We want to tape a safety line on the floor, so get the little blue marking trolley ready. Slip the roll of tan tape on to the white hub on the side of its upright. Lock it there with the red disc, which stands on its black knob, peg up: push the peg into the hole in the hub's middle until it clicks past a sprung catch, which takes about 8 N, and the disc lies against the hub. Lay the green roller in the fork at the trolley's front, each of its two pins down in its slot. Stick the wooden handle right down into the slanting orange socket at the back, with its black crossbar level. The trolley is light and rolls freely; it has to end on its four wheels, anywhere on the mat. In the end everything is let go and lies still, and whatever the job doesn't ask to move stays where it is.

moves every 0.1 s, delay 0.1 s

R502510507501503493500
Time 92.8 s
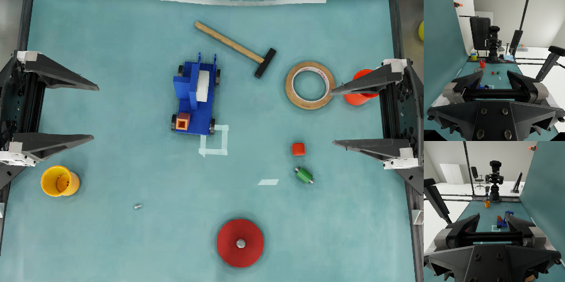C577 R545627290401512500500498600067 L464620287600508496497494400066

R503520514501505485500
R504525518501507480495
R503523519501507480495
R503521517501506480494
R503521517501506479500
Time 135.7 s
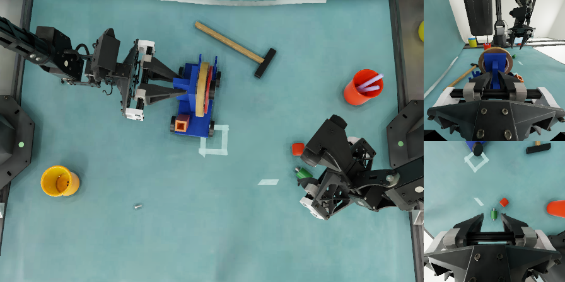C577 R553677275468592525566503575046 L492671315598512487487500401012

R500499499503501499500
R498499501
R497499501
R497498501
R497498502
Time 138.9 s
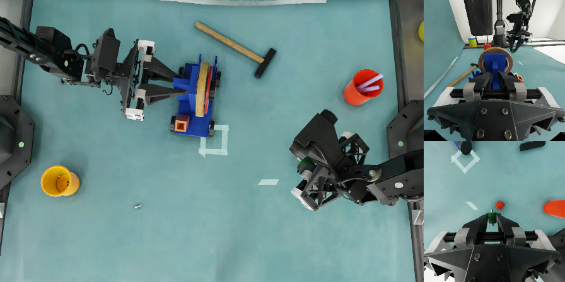C577 R552680281477593528571496570020 L492671315598512487487500401012

R484470538492507494490
R484474534492505495490
R486480521494504498490
R484482520493501500490
R482481523491497501490
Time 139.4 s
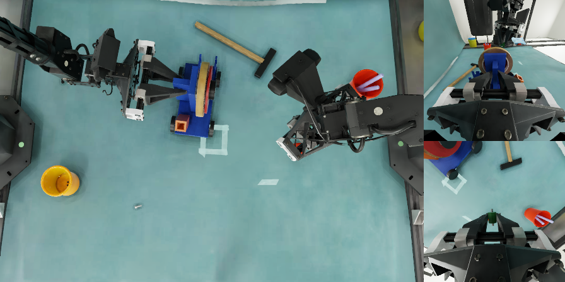C577 R548670297490597521576494565020 L492671315598512487487500401012

R480478532489498501490
R484483524492500502490
R481486522491497503490
R476486524490493503490
R475485530489494504490
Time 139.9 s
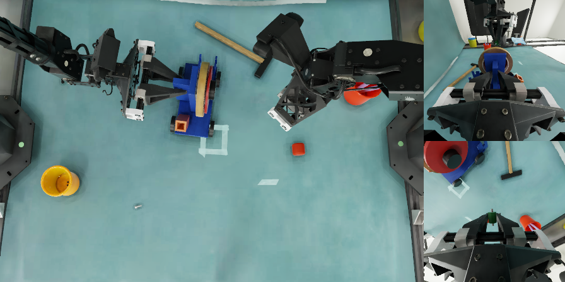C577 R543665307491599506571502571020 L492671315598512487487500401012

R472487532488493506490
R468489530488491508490
R471491525490493508490
R469494523490492509490
R465495524490489511490
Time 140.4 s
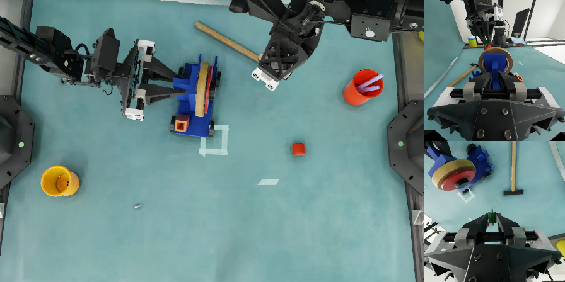C577 R534663320487598487560518578020 L492671315598512487487500401012

R472496519492492510490
R471497520493493512490
R465498522493490515490
R472496517495493512490
R472495518496493514490
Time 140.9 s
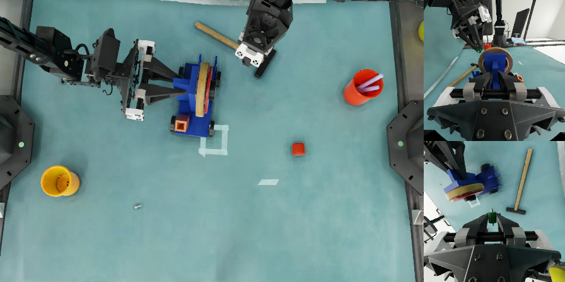C577 R524666328478593472544536582020 L492671315598512487487500401012

R466495520496491517490
R462500520497489519490
R465502517498489518490
R472498511499492514490
R477498504500496510490
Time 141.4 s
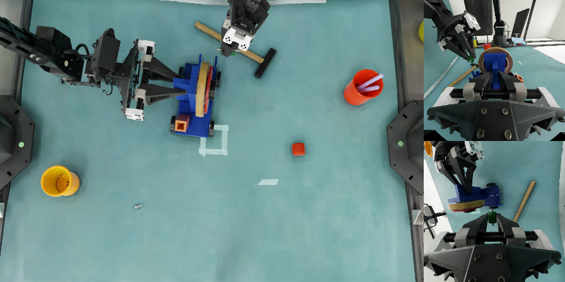C577 R513671335466586461522547585020 L492671315598512487487500401012

R480499501500499507490
R481499499501499506490
R483497499501499506490
R484495497502499506490
R485492497501499505490
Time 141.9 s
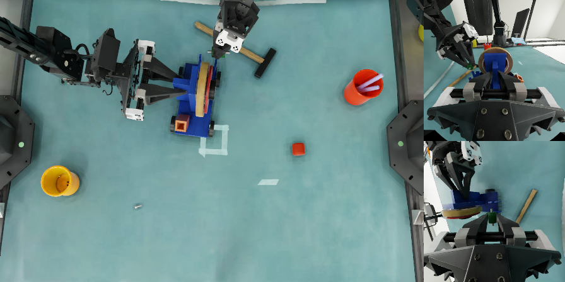C577 R508676336463584460519549585020 L492671315598512487487500401012

R486493497501499504490
R486493497501499504490
R486494497501499504490
R486492497502500505490
R488490498502500505490
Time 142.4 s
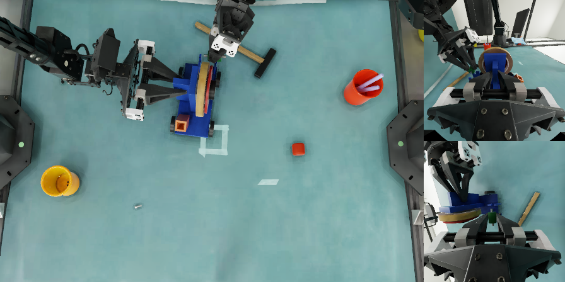C577 R507679335463583459518550585020 L492671315598512487487499401012

R490489498502499504490
R492490497501499503490
R492489498501499504490
R492489498501499504490
R493490499501499503490
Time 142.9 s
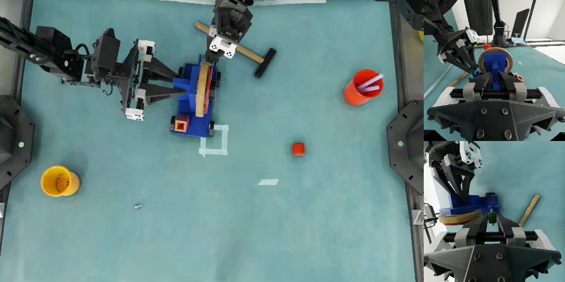C577 R505679335461583460518549585020 L492671315598512487487499401012

R494491500
R496492500
R498495501
R499495501
R499496501
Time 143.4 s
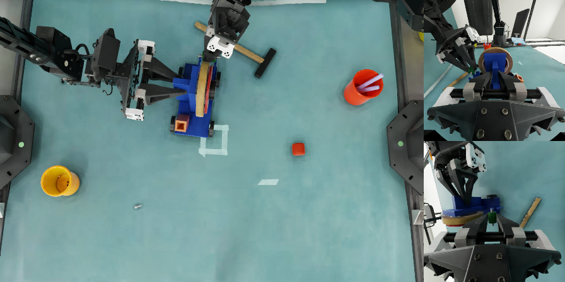C577 R504677334460583460516549586020 L492671315598512487487499401012

R500497501
R500496501
hold
hold
hold
hold
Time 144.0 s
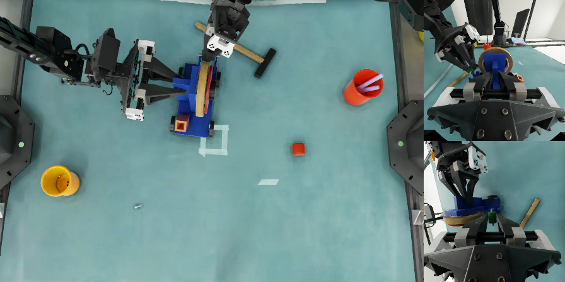C577 R504676334460583460516549586020 L492671315598512487487499401012

hold
R502502499500503499490
R505504499500506499490
R505508497500505498490
R504511497499502498490
R503512496
R503514496
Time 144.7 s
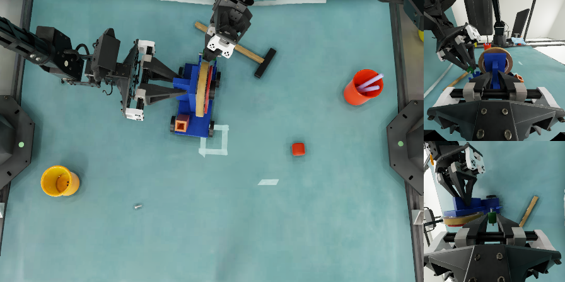C577 R504677335458583463520548585020 L492671315598512487487499401012

R504514496498500497490
R503515496498500497490
R502516497
R499516498499500498490
R497516498
R497516498
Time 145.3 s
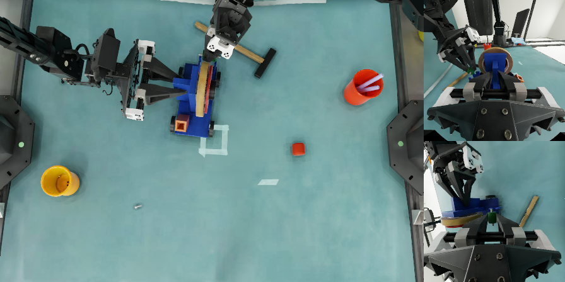C577 R504678335458583463520548585020 L492671315598512487487499401012

R498517498
R501519497498500499490
R502519498
R504520498
R506520498
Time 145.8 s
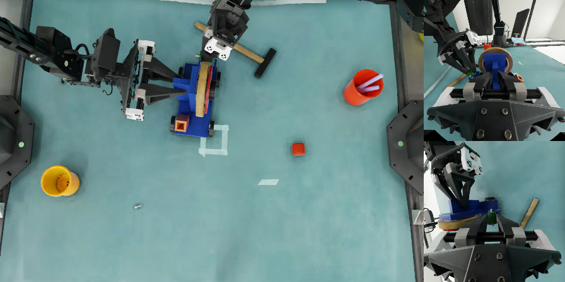C577 R502679335456582463519548585020 L492671315598512487487499401012

R504521498499500499490
R503522498499500500490
R504522499
R505520498499500497490
R507521498499500496490
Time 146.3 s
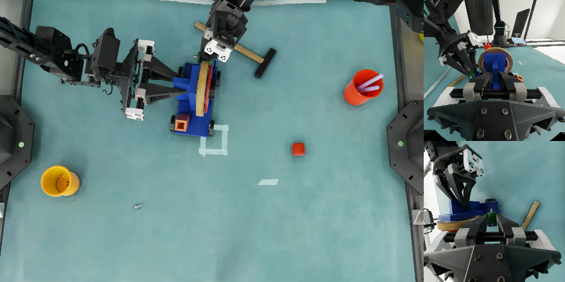C577 R501680335453580464517549586020 L492671315598512488488499401012

R507521498499500496490
R508521498499500496490
R500500500500500500490
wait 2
R501502501
R501502501
R503503500
R504503500500500498490
R506505500500500496490
R507505499500500496490
R506505499500499496490
R507506499499499496490
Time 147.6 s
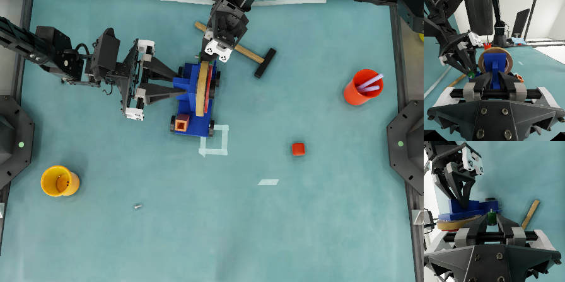C577 R502680335454581464518548586020 L492671315598512487487499401012

R506506500499500497490
R504506500
R503505501
R503505501
R503505501
R503505501
R503505501
R502505500
R502505499
R502504500
R502504500
R502504500
R501503500
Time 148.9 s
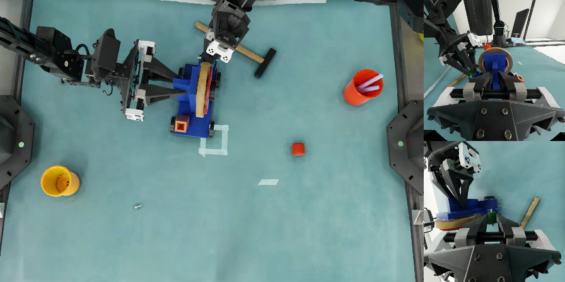C577 R503681335456582464519548586020 L492671314598512487487499401012

R501502500
R501502500
hold
hold
hold
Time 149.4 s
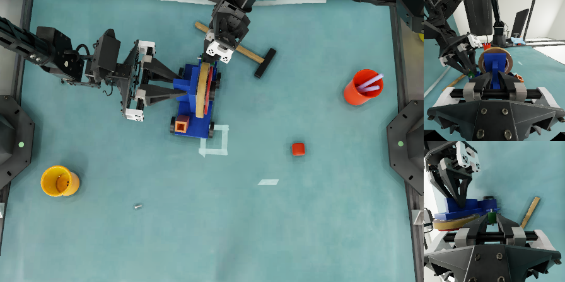C577 R503681335457582464519548586020 L492671314598512487487499401012

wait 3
R499498500
R497497499499500502490
R497500498
R497502498
R498503496
R498504496
R498506497
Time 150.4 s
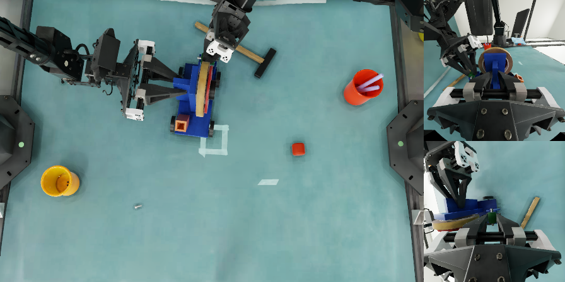C577 R503682335456582463520549585020 L492671315598512487487499401012

R499509497
R499507497 L500500498
R500507497 L500499498
R499507497
R499506497
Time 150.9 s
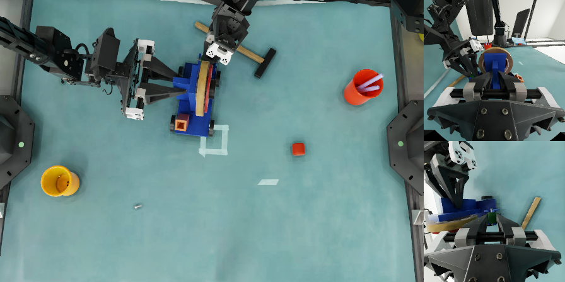C577 R503685335455581463520550585020 L492671315598512488488499401012

R500503497
R499501497
R499501497
R499501497
R499501497
R499501497
R499501497
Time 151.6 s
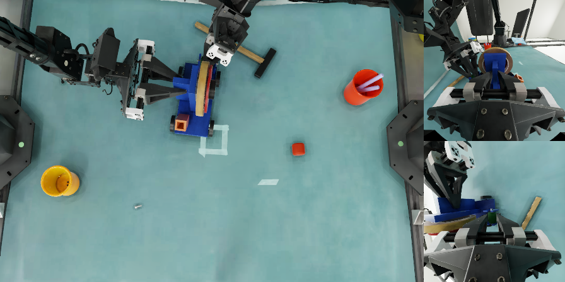C577 R503686335455581463519549585020 L492671315598512487487499401012

R500501498
hold
R500500499500500500514
R500501499500500500513
R502494505501500500510
R502485510
R508474512502499499500
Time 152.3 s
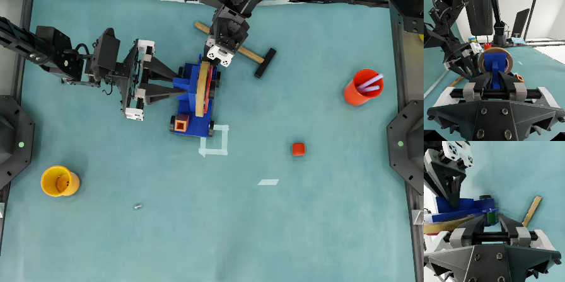C577 R503686335456582463519549585032 L492671315598512487487499401012

R513463517503499498500
R514464519509504497500
R513470520515509496500
R510478515519511497500
R509485510520510497500
